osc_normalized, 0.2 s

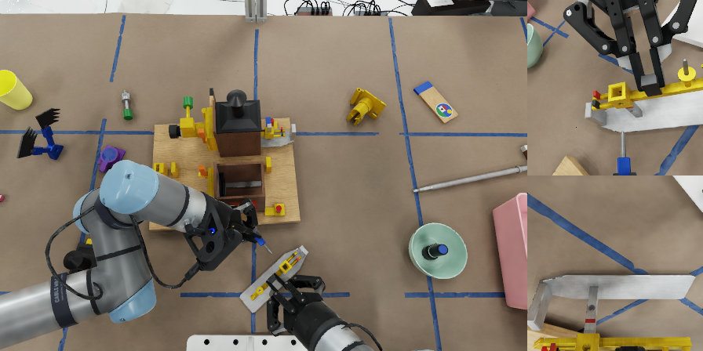R 220 -47 86, 56 49 -67, -66 75 0, 16. L 315 -3 83, -10 -59 -80, -61 67 -42, 11. Camera 187 -18 796, 35 -1 -94, 0 -100 1

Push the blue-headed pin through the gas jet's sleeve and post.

[0.000, 0.000, -0.038, 0.000, 0.000, 0.000, 1.00, -0.018, -0.018, -0.048, 0.000, 0.000, 0.000, 0.99]
